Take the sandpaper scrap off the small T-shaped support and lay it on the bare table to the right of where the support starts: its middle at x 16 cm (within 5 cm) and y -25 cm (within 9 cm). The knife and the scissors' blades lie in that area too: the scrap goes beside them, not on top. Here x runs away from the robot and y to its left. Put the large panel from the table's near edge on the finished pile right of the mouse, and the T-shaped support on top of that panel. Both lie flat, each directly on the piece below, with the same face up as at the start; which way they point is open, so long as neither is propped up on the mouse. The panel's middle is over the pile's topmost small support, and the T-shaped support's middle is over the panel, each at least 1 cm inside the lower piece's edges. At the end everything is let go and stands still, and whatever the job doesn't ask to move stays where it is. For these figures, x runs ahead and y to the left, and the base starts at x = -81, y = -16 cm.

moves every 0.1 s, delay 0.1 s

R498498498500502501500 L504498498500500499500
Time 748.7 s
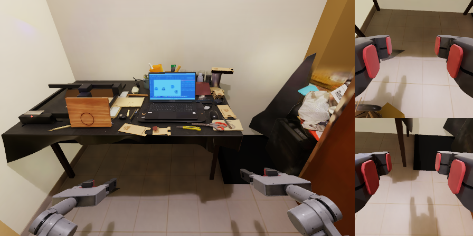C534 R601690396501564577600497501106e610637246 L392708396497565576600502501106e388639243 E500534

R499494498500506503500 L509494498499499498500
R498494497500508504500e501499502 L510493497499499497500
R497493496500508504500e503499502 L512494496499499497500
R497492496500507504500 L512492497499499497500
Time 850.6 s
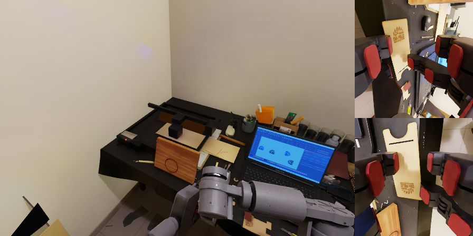C534 R540697353518594529452534419064e582604297 L526685362547557568532418547106e418636249 E500534

R500500500500500500505
R500500500500500500511
R500499500500500500536
R500500500500500500538
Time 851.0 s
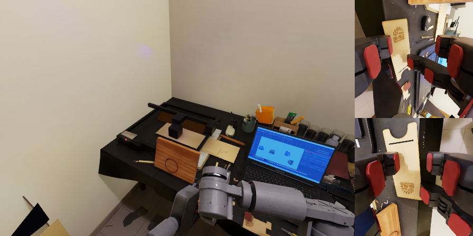C534 R540697353518594529452534419099e582604297 L526685362547557568532418547106e418636249 E500534

R500500500500500500509
hold
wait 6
L498495500
L497491500
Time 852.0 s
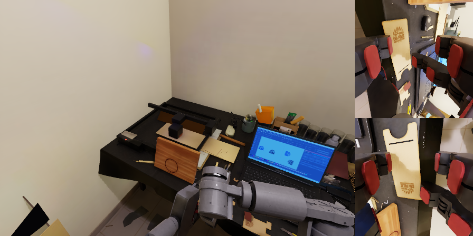C534 R540697353518594529452534419106e582604298 L525685362547557567532418548106e419636249 E500534

R499500504499498500500 L493490501500498500500
R499501508498496501500 L491490502500497500500
R498500508499497501500 L492494502
R498500510499496501500 L496499502
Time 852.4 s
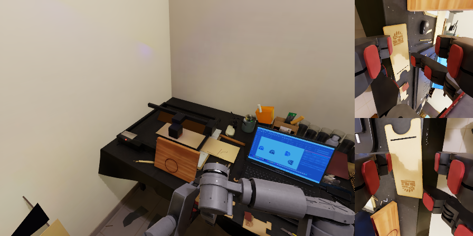C534 R539697356517594529455533417106e583603298 L522681363545557569531418548106e419636248 E500534

R498501512497494501500 L497502501500499500500
R499501509498496501500 L498502500
R499504506499498501500
R499508505498497501500
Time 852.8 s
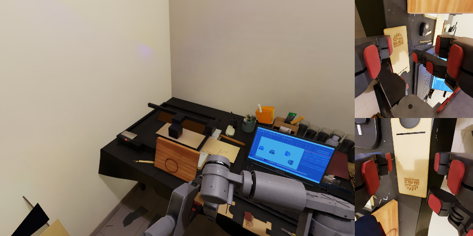C534 R539698360514595527459530414106e584601300 L521682363544557569531418548106e418636248 E500534

R499508503
R499506501e499506496
R499505501e498506496 Le498500505
R500504500 Le498500505
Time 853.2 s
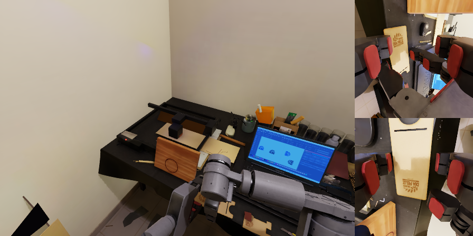C534 R539701360513596525460528413106e584602299 L521682363544557569530418549106e418636248 E500534

R500503499
R500503500
R498502498
R496501495
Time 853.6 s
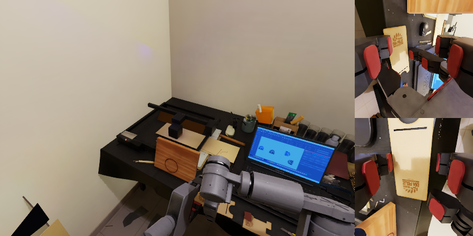C534 R539702361513596526460529413106e584603298 L521682363544557569530418548106e418636248 E500534

R496501493
R497500493
R498500495
R498501495
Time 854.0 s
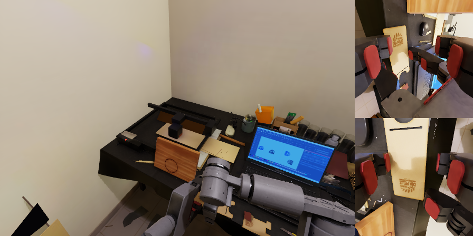C534 R537702359512596526460529413106e584604298 L521682363544557569530418548106e418636249 E500534

R498501494
R498500495
R498500495
R498500495
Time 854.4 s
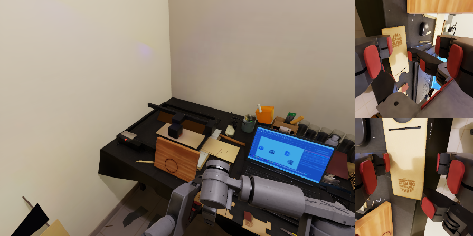C534 R537702357513596526460529413106e583604297 L521682363544557569530418548106e418637249 E500534

R498500495
R498500496
R498500496
R498500496
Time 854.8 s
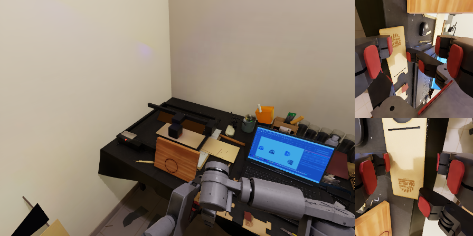C534 R536702356513596526460529413106e583605297 L521682363544557569530418548106e418637249 E500534

R498501496
R499501495
R499500496
R499500497
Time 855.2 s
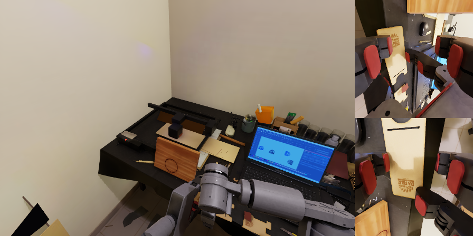C534 R535702354512596526460529413106e583605297 L521682363544557569530418548106e418637249 E500534

R498500496
R499500496
R499501496
R499501497
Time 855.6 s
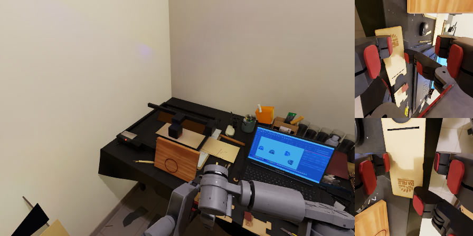C534 R535702353513596526460529413106e583606296 L521682363544557569530418548106e418637249 E500534

R499500498
hold
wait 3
R501498501
R502497502
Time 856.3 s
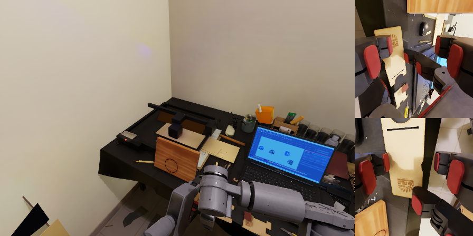C534 R535702353513596526460529413106e583606296 L521682363544557569530418548106e418637249 E500534

R502496503
R502496504
R501498502
R501498502 L500501500
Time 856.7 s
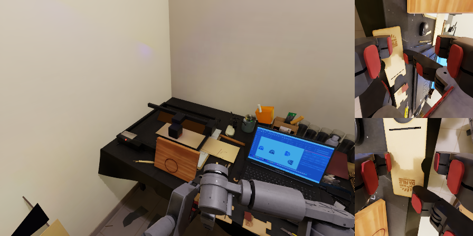C534 R535701353512596526461528413106e583605297 L521682363544557569530418548106e418637249 E500534

R502497503 L500502500
R502497504501500499500 L500503500
R502498503 L500503500
R501498503501500499500 L500503500
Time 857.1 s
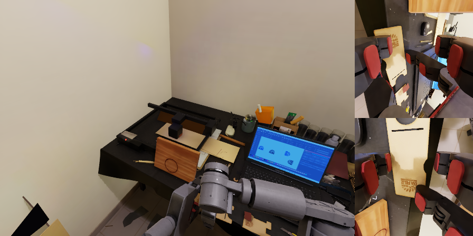C534 R536701354513596526461529413106e583605297 L521683363544557569531418549106e417637249 E500534

R502499503502500498500 L500503500
R502499502 L500503500
R502499503501500498500 L500503500
R502499504502500497500 L500503500
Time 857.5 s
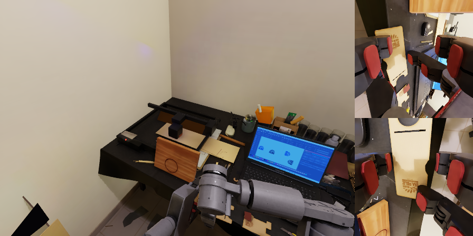C534 R536701354515595527462531413106e581604297 L521684363544557569531418548106e417637249 E500534

R502499504502500497500 L501503500
R502499503502500498500 L500503500
R501499502
R501499502
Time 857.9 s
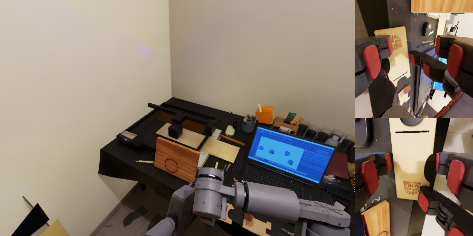C534 R537701356518594529463534414106e580604297 L521685363544557569531418548106e417637248 E500534

hold
hold
hold
L500501500
hold
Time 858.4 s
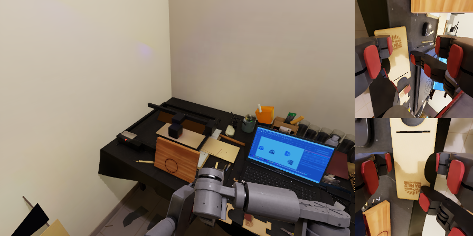C534 R537701356518594529463534414106e580604297 L521685363544557569531418548106e417637248 E500534

L500501500
hold
hold
hold
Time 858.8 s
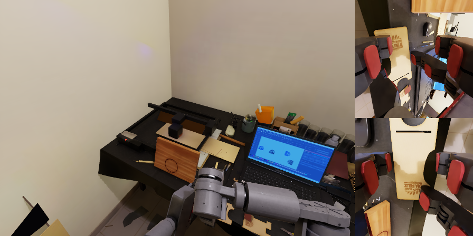C534 R537701356518594529463534414106e580604297 L521686363544557569531418549106e417637248 E500534

hold
hold
L500501500
hold
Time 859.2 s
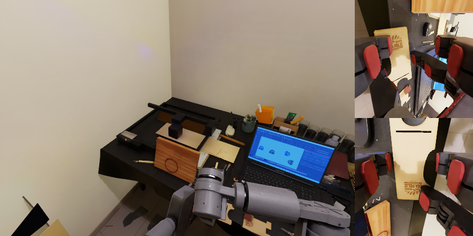C534 R537701356518594529463534414106e580604297 L521686363544557569531418548106e417637248 E500534

hold
hold
hold
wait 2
R500499500500500500495
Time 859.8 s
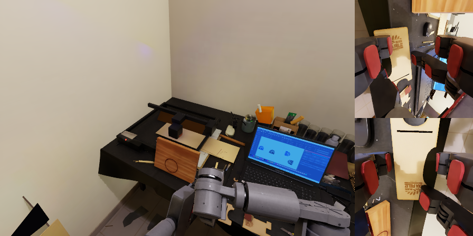C534 R537701356518594529463534414106e580604297 L521686363544557569531418548106e417637248 E500534

R500499500500500500495
R500500500500500500493
R500500500500500500493
R500500500500500500493
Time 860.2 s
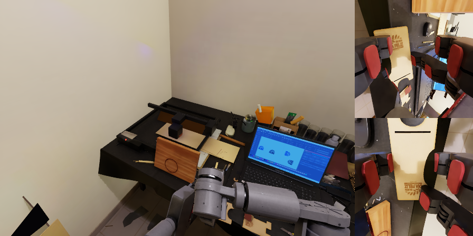C534 R537700356518594530463534414091e580604297 L521686363544557569531418548106e417637248 E500534

R500500500500500500495
R500500500500500500493
R500499500500500500493
R500499500500500500493
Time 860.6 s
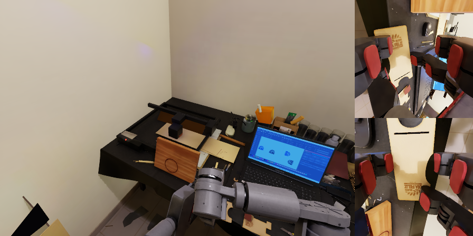C534 R538700356519594530462535414069e580604297 L522685363545557569530418548106e417637248 E500534

R500500500500500500493
R500500500500500500493
R500500500500500500495
R500500500500500500495
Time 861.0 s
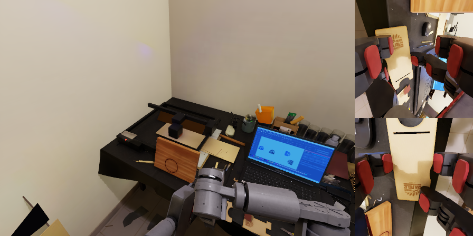C534 R538700356519594530462535414067e580604297 L522685363545557569530418548106e417637248 E500534

R500499500500500500507
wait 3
L498495499
L497489498
R500500500500500500507 L497491498
R500500500500500500493 L495492497
R500500500500500500493 L492491496
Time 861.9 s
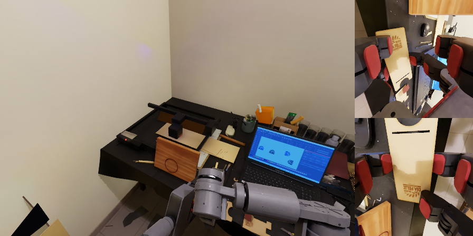C534 R538701355519594529463535414041e580604297 L520681363544557569530418548106e416637248 E500534

R500500500500500500493 L490491496
R500500500500500500493 L490491496
R500499501500499499495 L490492496
R500498500500500500493 L489494495
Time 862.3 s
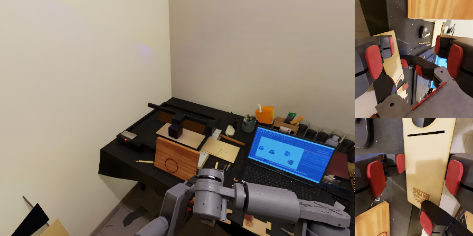C534 R537701354518594529463534413013e579604297 L515677361544557569530418548106e413638246 E500534

R501495502500500500496 L489497493500502500500e491503491
R501495500 L488499492500503500500
R500495500 L488498493500503500500
R501495500500501500507 L488500493500503501500
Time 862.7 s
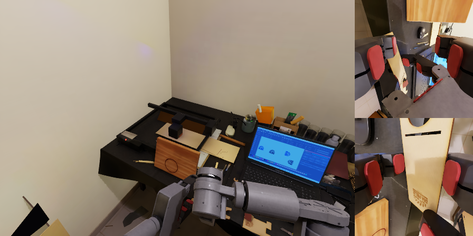C534 R536699355518594529465534412003e579603297 L511675359547556568530417547102e409639244 E500534

R501494501 L488499493500503501500e491502492
R501495501 L488499493500503501500e493501490
R502494501499502502500 L488501492500503501500
R502494500498501502500 L488502492499503500500
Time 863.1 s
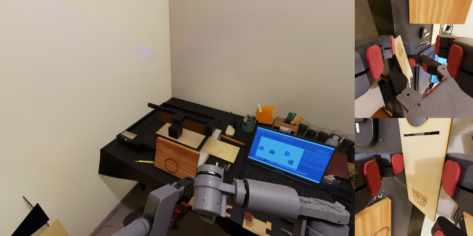C534 R537697356518594529463533413002e580602298 L505676355549557566534418546106e404640241 E500534

R503495499497501502500 L489500493500503500500
R502496499497501502500 L491500494500503500500e492501491
R502496499498501501507 L492500495500503500500e496500490
R502496499498501501500 L493500495
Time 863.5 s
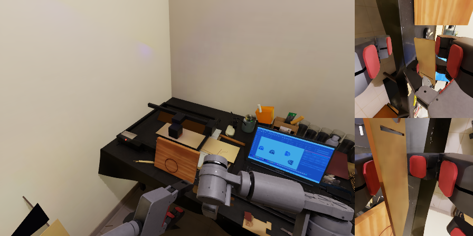C534 R538694356516595526461530413002e582601299 L501676353552557564536418545106e398641239 E500534

R502497499498501501500 L493499496500502500500
R501497498498501501500 L494500496
R501498498 L496500497e500500494
R502497499498500502500 L496499498500501500500e502500493
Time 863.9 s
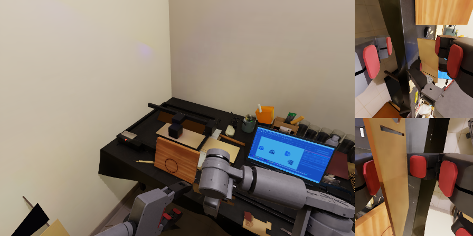C534 R539693356515596524460528413002e583600300 L498676351553557563537418544106e395641238 E500534

R502496499497500502500 L497500498
R502496499497501502500 L497499498500502500500
R501496499498501502500 L497499498
R501497499498501501500e499502499 L497499498e502500493
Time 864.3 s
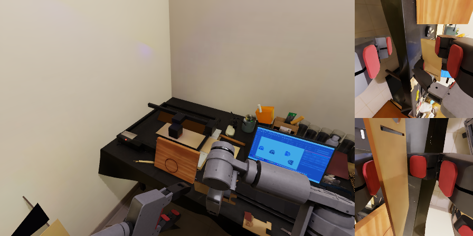C534 R540691356512597520458523412002e585599301 L497676350554557561538418543106e395641236 E500534

R502497499498501501500e498502499 L497499499e504500492
R502497499498501502500 L498500499500501500500
R502497498 L498500498
R501497498498501501500 L498500498
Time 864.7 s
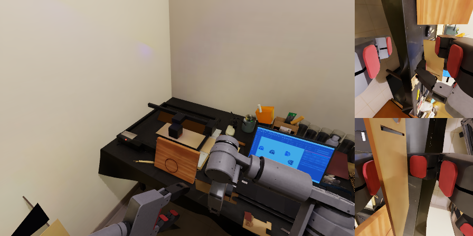C534 R541690356510598518456521412002e585599301 L496676350555557561538418543106e394641235 E500534

R501497499497501501500
R501497499498500501500
R501497499498500502500 Le505499495
R501497499498501502500 Le506499494
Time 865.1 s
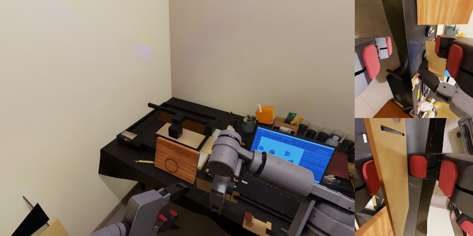C534 R541688356508599515456517412002e586598302 L495676350555557561539418543106e394641235 E500534

R501496499498501501500
R501498498
Re497503498
Re497503498
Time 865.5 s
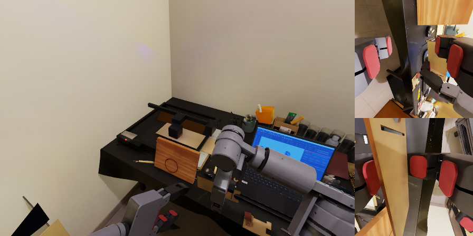C534 R542687356507599513454515412002e587597303 L496676350555557561538418543106e395641234 E500534

hold
hold
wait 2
R502500501501500500500
R504500502503501499500
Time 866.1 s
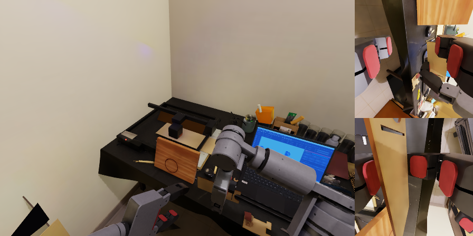C534 R542687356507599513455515412001e587598302 L496676350555557561538418543106e395641234 E500534

R504499502504501499500
R506499502505501498500
R506500502505502498500
R506500502504501499500
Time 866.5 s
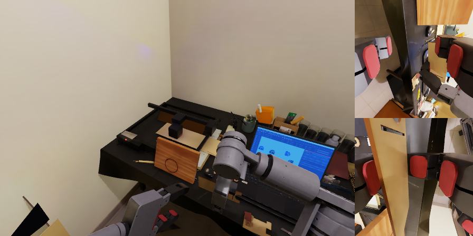C534 R544687357509598520453522414001e588601301 L496676350555557561538418543106e395641234 E500534

R506500502504501499500
R506500502505502498500e500510493
R506500501505501498500e500511492
R506500502505501498500
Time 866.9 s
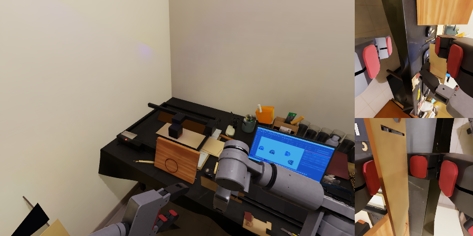C534 R547687358512596527452529417001e590605298 L496676350555557561538418543106e395641234 E500534

R506500503505501498500
R506500502504501499500
R506500502504502499500
R507500502505502498500
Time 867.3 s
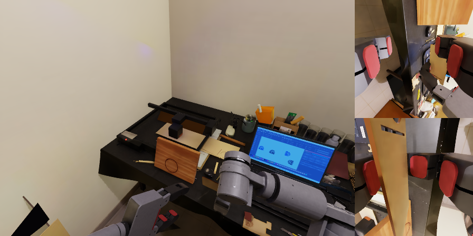C534 R549687359514593533451535420001e591608296 L496676350555557561538418543106e395641234 E500534

R506500502505501498500
R505499502504501499500
R503499501
R504500501502501499500
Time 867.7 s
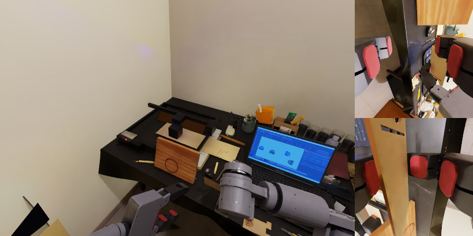C534 R550687360516591538451541423001e592610294 L496676350555557561538418543106e395641234 E500534

R504500501503501498500
R504500501503501499500
R504500501503500499500
R504500501503501499500
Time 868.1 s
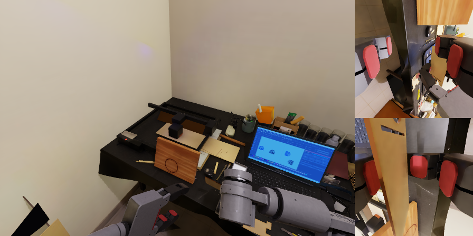C534 R552687360519589542451545425001e592611293 L496676350555557561538418543106e395641234 E500534

R503499502503501499500
R502499501
R503500501502500499500
R504500501503501499500
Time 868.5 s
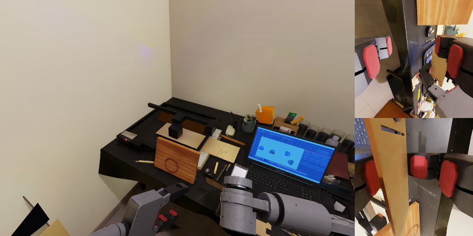C534 R553687361520587545451548427001e592612292 L496676350555557561538418543106e395641234 E500534

R504500501503501499500
R502500501
R502499501502501500500
R503499501503501499500
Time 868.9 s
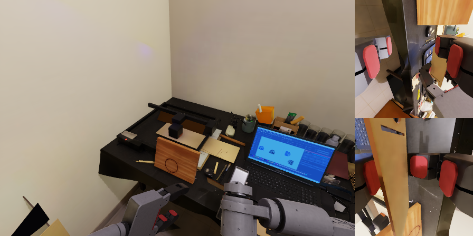C534 R554687361521585547451551430001e593613291 L496676350555557561538418543106e395641234 E500534

R504500501
R502500501
hold
hold
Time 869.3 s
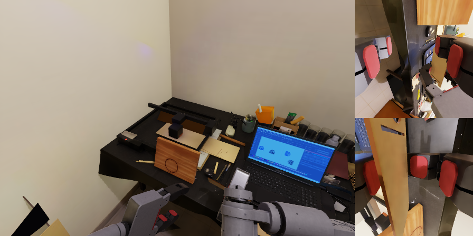C534 R556687361523584549451553431001e593614291 L496676350555557561538418543106e395641234 E500534

hold
R505499497500502500500
R511499495499504500500
R512499495498504500500
R512498495498504501500
R512498494498504501500
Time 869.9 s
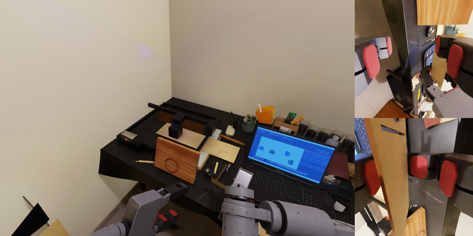C534 R560686360525585546447552433001e594614291 L496676350555557561538418543106e395641234 E500534

R513499494498504500500
R513498494498504500500
R513498494498504500500
R513498494498504500500
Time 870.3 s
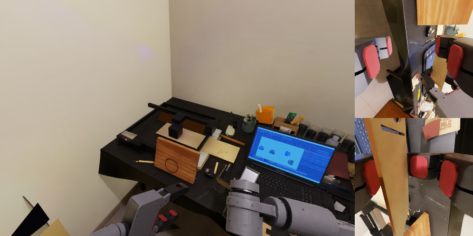C534 R566686357528587542443550434001e596614291 L496676350555557561538418543106e395641234 E500534

R510499496499504501500
R510499496499504501500
R512498495498504500500
R513498494497504500500
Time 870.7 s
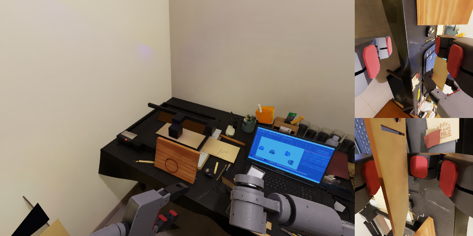C534 R570685355529588538439548437001e597614291 L496676350555557561538418543106e395641234 E500534

R513498494498504500500
R514498494498504500500e502503497
R513499494498504501500
R512499494498504501500
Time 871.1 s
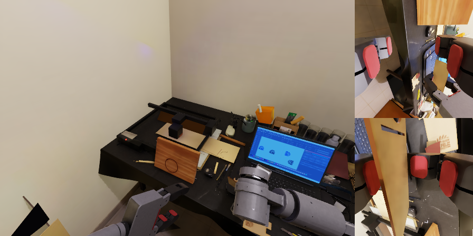C534 R576684352530589533435545439001e598614290 L496676350555557561538418543106e395641234 E500534

R507499497
R508499497499503500500
R511499495499504500500
R513498494498504500500
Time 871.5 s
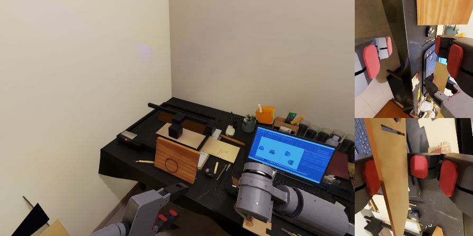C534 R580684351532590531432544442001e600615290 L496676350555557561538418543106e395641234 E500534

R514498495498504500500
R513499495499504501500
R513499494499504501500
R513499495498505500500
